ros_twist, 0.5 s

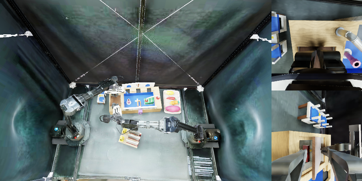R 191 180 128, 74 44 -50, 54 5 84, 37. L 293 177 91, 2 -2 -100, 11 -99 2, 0. Camera -198 29 1249, 43 -2 -90, 2 -100 3

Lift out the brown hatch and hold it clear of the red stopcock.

right_twist: {linear: {x: 0.026, y: -0.009, z: -0.002}, angular: {x: -0.02, y: 0.01, z: -0.03}}
right_gripper: {position: 0.037}
left_twist: {linear: {x: 0.000, y: 0.000, z: 0.000}, angular: {x: 0.00, y: 0.00, z: 0.00}}
left_gripper: {position: 0.000}
